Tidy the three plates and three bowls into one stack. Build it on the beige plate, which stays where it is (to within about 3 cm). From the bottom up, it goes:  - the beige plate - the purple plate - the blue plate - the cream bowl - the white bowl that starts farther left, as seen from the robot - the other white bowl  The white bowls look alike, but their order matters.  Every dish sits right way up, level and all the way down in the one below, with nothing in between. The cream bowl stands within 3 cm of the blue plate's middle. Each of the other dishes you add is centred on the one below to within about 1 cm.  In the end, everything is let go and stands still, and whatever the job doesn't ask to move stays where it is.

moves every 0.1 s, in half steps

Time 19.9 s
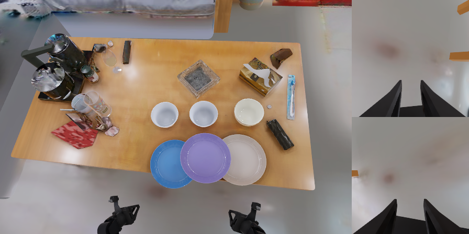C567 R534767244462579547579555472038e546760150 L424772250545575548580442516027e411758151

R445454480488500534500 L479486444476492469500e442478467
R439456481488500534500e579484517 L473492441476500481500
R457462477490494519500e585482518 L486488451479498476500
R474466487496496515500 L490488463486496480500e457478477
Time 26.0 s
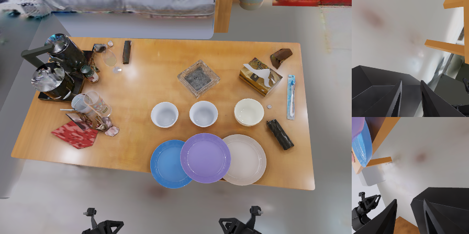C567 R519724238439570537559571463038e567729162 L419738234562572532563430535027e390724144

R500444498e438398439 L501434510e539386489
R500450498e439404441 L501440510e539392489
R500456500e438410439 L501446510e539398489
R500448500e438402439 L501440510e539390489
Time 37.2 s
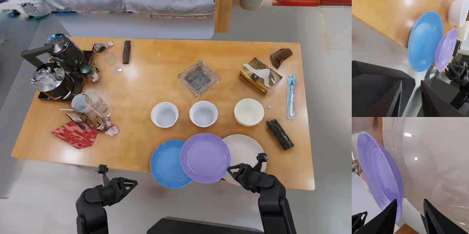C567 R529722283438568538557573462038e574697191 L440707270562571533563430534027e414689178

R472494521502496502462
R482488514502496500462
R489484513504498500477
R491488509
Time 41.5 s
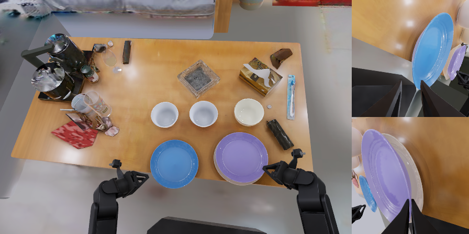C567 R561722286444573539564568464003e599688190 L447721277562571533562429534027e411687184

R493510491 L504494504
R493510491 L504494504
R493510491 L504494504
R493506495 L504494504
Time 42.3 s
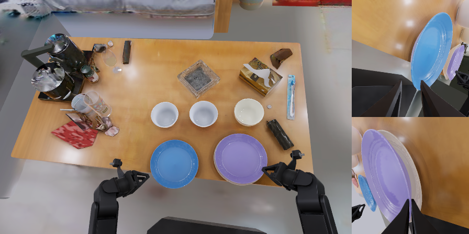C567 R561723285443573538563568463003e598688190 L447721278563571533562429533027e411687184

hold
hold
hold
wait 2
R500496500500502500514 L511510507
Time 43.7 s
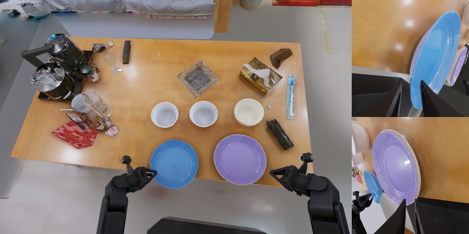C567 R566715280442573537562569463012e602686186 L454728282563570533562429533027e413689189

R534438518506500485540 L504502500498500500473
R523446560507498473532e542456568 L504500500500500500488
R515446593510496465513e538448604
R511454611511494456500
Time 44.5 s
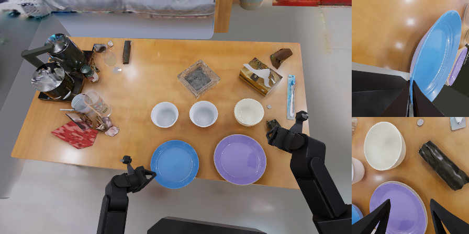C567 R569702311480588543589535470057e606671220 L454727282563571531562430535003e414689190

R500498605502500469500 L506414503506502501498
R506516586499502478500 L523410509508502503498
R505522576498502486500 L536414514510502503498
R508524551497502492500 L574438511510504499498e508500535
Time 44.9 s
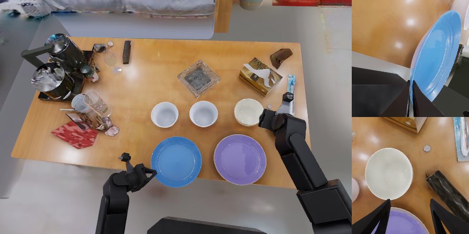C567 R567704329492589546594522473057e597665236 L457715282562572531562431537003e413689192

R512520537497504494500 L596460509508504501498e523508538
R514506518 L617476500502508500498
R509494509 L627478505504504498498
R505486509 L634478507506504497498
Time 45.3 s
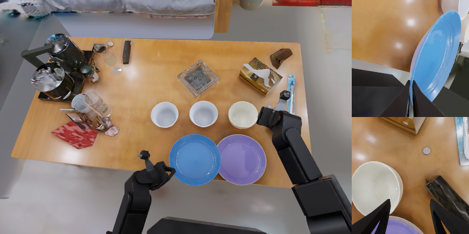C567 R567709332494590544594520471057e593664239 L479712283560574532564432537003e422692201

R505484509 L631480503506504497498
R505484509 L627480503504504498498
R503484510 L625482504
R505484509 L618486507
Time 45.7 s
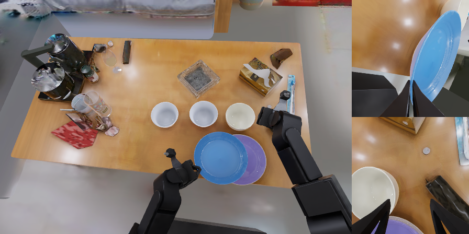C567 R567709332494590544594520471057e593664239 L503710284560573533564431534003e438696208

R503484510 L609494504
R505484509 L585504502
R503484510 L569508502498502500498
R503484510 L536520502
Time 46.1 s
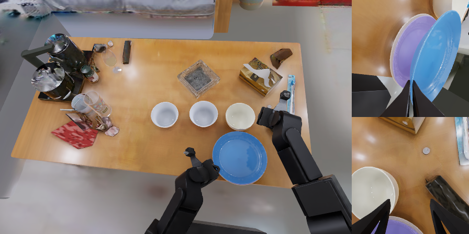C567 R567709332494590544594520471057e594664239 L518711284561573532564431534003e449696212

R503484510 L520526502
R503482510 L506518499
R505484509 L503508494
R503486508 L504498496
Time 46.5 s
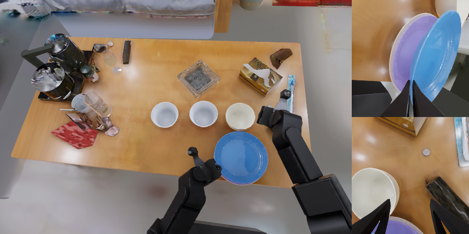C567 R567708333495589545594520471057e594663239 L520715285559574532565432534003e451697212

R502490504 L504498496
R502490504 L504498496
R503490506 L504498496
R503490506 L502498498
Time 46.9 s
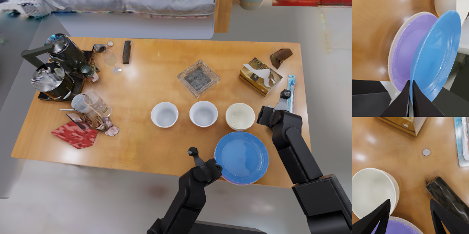C567 R567708333495589545594520471057e594663239 L520714285560573532565432534003e451697212

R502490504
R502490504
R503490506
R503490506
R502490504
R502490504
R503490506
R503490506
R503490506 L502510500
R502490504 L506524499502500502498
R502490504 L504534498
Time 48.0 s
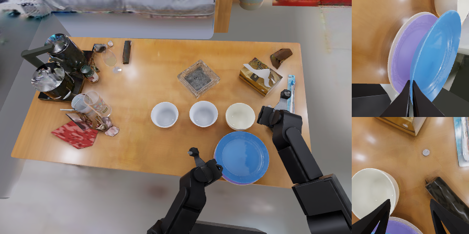C567 R567708333495589545594520471057e594663239 L521716286560572534565431533003e452697210

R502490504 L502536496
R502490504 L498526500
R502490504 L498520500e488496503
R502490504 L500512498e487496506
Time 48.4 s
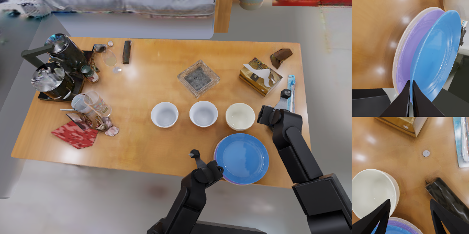C567 R567707334495589545594520471057e594663240 L522721285561572533563430534003e452697209

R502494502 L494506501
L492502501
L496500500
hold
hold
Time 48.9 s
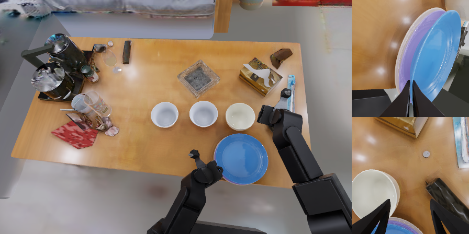C567 R567707334495589545594520472057e593663240 L522722285561572533564431535003e452697209

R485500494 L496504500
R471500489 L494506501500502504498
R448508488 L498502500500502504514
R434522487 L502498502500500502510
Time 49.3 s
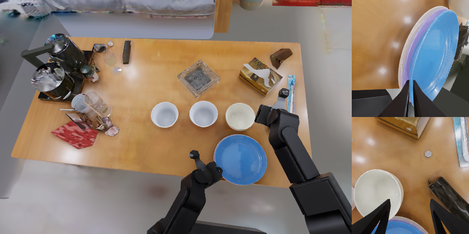C567 R564706334496589546594519470057e592663240 L521723284560573532565432534009e450697209

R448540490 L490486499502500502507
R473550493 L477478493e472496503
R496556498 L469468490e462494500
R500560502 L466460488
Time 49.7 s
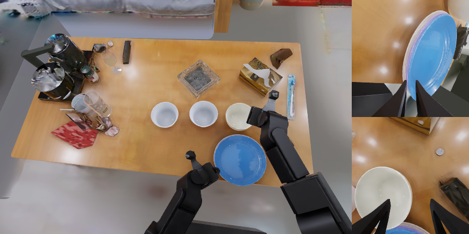C567 R559712335496588547594518473057e587665242 L517720283559574532565433535013e446697210

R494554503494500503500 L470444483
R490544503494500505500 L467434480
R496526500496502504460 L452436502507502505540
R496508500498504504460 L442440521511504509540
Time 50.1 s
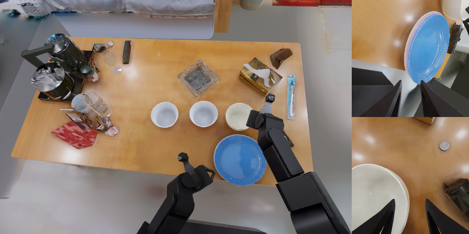C567 R559719336497589546595518473033e584665242 L509711280559575530566434535037e439695212

R494498503498502504460 L424454557514506518531
R492498501498500504477 L414464578517508524511
R494498501 L408480591515506526500
R494498501 L405496587511506527500
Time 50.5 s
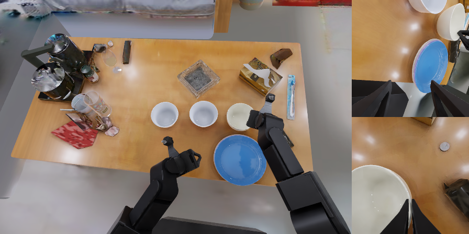C567 R559719336496589546595518473004e584665243 L493704294550579535577441524057e425687224

R494498501 L405502583509506529500
R494498501 L403500584509506529500
R494482503 L405498585509506527500e458452541
R494464505 L403500586507504527500e464452538
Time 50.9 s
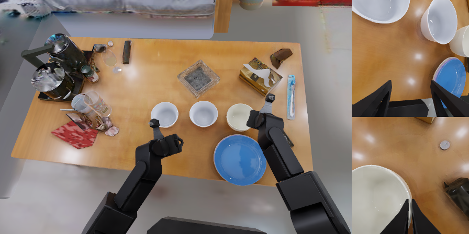C567 R559719335496590544595518473004e584665243 L478704307540584537587453514057e416678231

R497436510 L401500586507502527500
R498408516506500501496 L394496591509502529500
R499404510510500501496 L399504588509502527500
R507418495510500497496 L413514581507502523500
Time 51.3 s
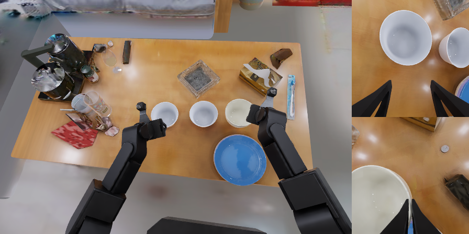C567 R556707335494590543593520471004e587663243 L460704326527587542595468505057e410668239

R505454457506498497496 L430528571502500518500
R498478432 L439532565502498514500
R492500398e536554425 L459532547499496508500
R488508381e537556417 L473528531496496504500
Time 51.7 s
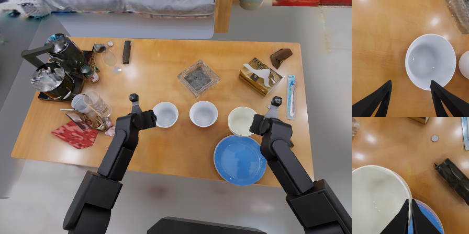C567 R557702324497590544594518471004e592667237 L450709336520588544597475505057e410664244

R482500377 L496516517
R489484387506496499496 L503504508
R489490405506496499496 L503496506
R486506415504496502496 L503494506
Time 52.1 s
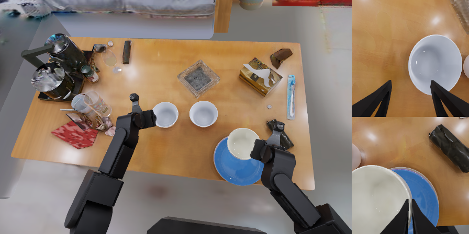C567 R555703302495589545594520471004e599675223 L449712338520588543597476505057e411664245

R491532437 L503494506
R499546460e512514460 L503494506
R504546479e507508475 L503494506
R508540485 L503494506
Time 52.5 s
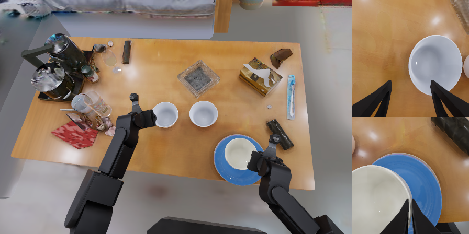C567 R553710294494589546594521473004e600678216 L449712338520588543597476505057e411664245

R509528489 L504494504
R507516489 L504496502
R504502496
R504500496
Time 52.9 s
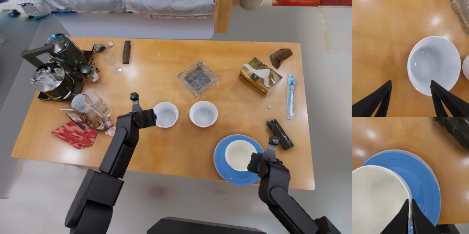C567 R553713294495589545594519472004e599679215 L449711338520588543597476505057e411663246

R504500496
R504500496
R504500496
R504500496
R502500496
R502500496
hold
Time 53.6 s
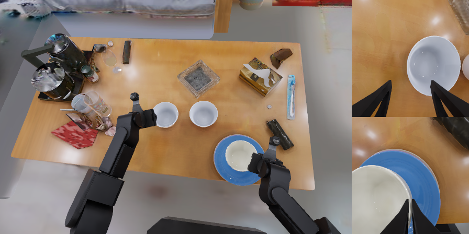C567 R554714293495589545594520472004e600679214 L449711338520588543597476505057e412663246

hold
R500496500
R500496500
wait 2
R504502496500500498496 L497510512
R505508491500500496496 L495520525
R505510493 L493534525
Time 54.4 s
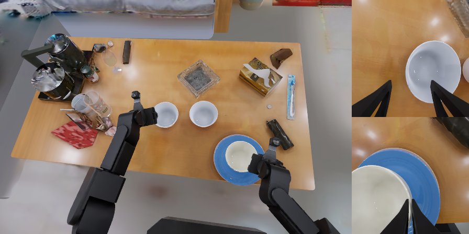C567 R554714293495589545594520472004e600680214 L450713342521587544597476503057e414663248

R504510496 L492542521
R502506498500500498518 L495544513496496502500
R502506498500500498518 L497538510496496500500
R506488497500500498514 L496522504496498500460
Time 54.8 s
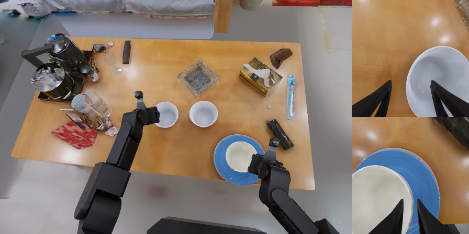C567 R554714292495589545594520472020e600679213 L451719345520588544597476504050e418663251

R509470495 L490510501496496500460
R524446495502500496515 L490502499500498502460
R536428502504500496515 L492502499500498500479
R563438501506498495509 L494502499
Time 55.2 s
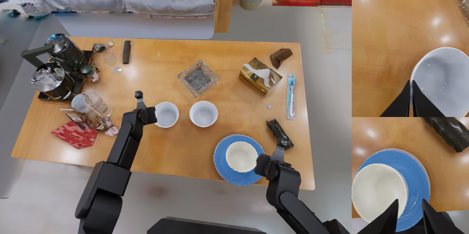C567 R557707290494590543594520471034e604676214 L451720345520588544597476505003e418662251

R584458494506500495500 L494502497
R595478485 L494502499
R588490480e561460457 L494502499
R560498481e547466468 L494486497
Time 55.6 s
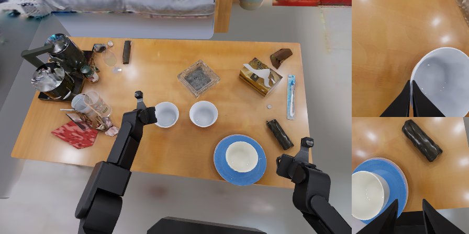C567 R574700288495589546594520472035e617669207 L451720345519588543597476506003e418662251

R551494488 L492470497
R519500492 L496440500
R505508493 L495416505
R501508494 L497396508506502501498
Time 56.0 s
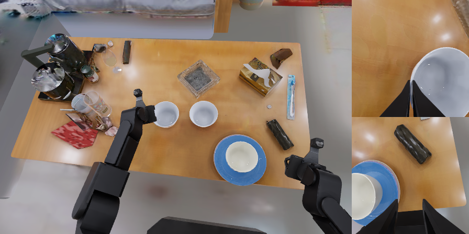C567 R579699287496589546594519472035e620666204 L451712343519590540597476507003e416661251

R502508496 L503384510508504501498
R502508496 L526394501510506499498
R502508496e506488503 L541416485510508499498
R502508496e508486503 L568452464506514499498
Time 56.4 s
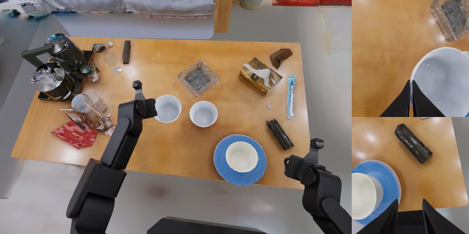C567 R578700287495589546594520471035e621666204 L457696341521589541597476503003e414659252

R506504497 L583474452504516500498
R504498504 L596492441502516498498e523532487
R502498504 L611502433502518498498e533536488
R502498504 L617498432502518496498
